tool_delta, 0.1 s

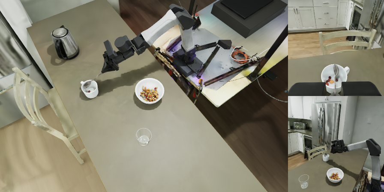R -218 925 694, -88 37 -31, -35 -4 94, 1. Camera 1094, 0 86 51, 100 0 0

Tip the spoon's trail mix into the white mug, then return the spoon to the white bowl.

R492499497502496495499
